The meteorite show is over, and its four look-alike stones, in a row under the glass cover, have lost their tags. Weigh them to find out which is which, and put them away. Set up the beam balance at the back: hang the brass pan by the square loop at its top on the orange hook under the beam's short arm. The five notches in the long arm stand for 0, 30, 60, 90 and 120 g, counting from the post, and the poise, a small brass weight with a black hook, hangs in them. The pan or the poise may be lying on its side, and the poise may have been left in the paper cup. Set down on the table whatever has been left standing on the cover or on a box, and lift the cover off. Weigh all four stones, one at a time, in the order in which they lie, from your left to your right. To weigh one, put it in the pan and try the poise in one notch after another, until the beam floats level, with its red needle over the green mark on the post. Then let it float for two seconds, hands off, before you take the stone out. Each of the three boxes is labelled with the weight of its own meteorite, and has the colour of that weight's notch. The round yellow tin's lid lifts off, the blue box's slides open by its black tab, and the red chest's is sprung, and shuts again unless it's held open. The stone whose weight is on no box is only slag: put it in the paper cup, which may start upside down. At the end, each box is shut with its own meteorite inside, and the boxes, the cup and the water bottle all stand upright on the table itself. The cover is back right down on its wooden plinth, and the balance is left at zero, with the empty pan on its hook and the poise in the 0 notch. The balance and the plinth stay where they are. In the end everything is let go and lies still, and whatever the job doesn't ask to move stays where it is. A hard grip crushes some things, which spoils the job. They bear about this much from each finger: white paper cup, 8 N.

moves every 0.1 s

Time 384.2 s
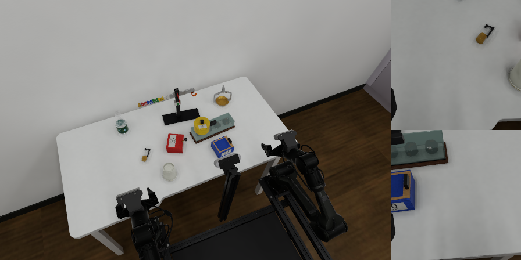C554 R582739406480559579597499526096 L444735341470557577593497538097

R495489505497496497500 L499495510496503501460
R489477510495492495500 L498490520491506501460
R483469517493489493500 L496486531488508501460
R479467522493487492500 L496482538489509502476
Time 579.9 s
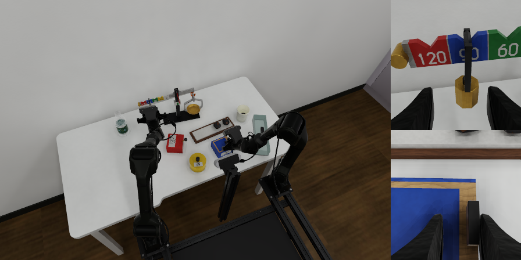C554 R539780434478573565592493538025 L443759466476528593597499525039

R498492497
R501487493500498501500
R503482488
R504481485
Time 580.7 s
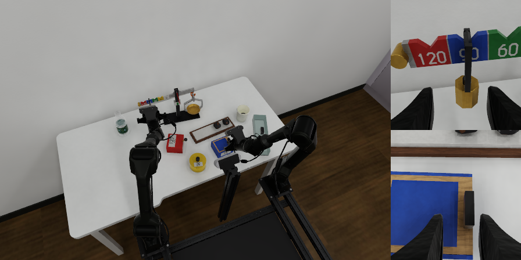C554 R541775430478573565592493539025 L443759466476528593597499525039

R497497498
R497497498
R498497499
R499498500
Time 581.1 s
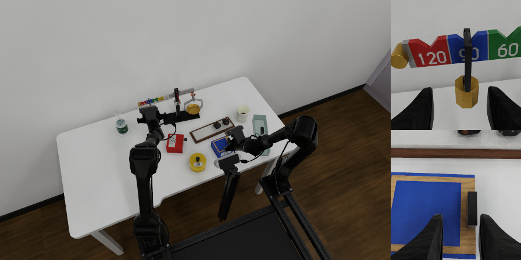C554 R541774430477573565591494540025 L443759466476528593597499525039

hold
hold
hold
hold
R488489504503499504525
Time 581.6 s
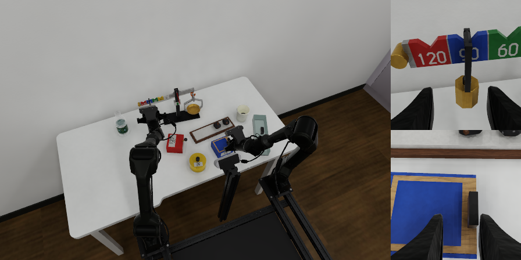C554 R541774430476573565591494540030 L443759466476528593597499525039

R477479508506498508525
R472480521508502508514
R472486533510506507500
R475494541510509505500
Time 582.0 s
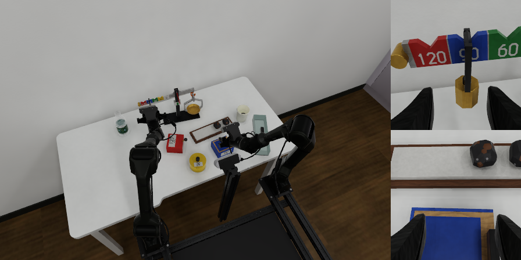C554 R533769435472566570592498539050 L443759466476528593597499525039

R484498531507507503500
R490505532506508501500
R494511533505508500500
R495514534504509499500
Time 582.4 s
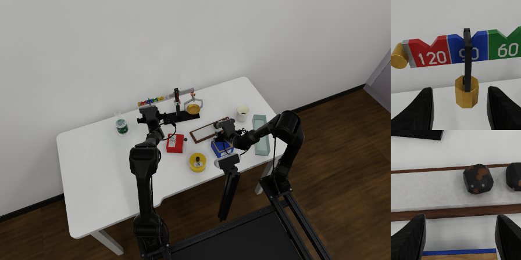C554 R530772445477562575595497531050 L443759466476528593597499525039

R496512531504508500500
R497508524503506500500
R499507519503505500500
R500507516502504500500
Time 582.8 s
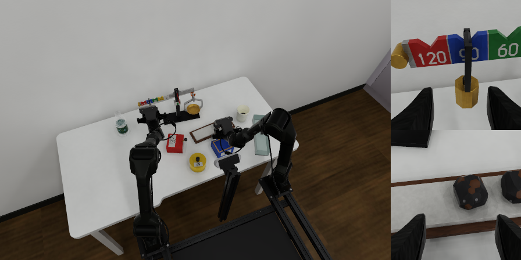C554 R529775451482561577596496526050 L443759466476528593597499525039

R500507515502504499500
R500506514502504499500
R500505513502503500500
R501505513502503500500
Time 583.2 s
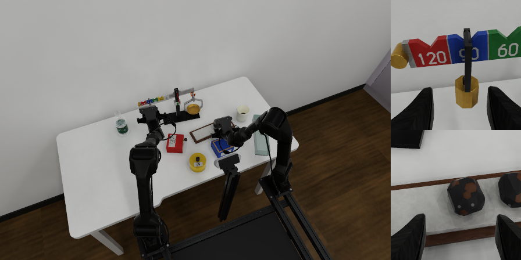C554 R529777454484561578597495524050 L443759466476528593597499525039

R501505513502504500500
R500504511502503500500
R500502509502502500500
R501500507
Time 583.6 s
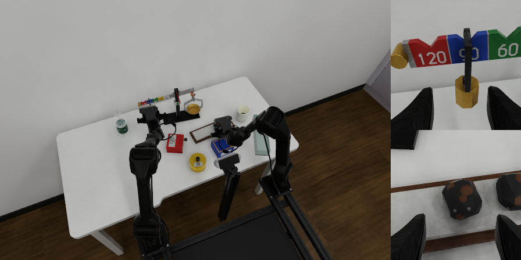C554 R530779456486561578597495522050 L443759466476528593597499525039

R500499506
R500499505
R500500505
R500500504
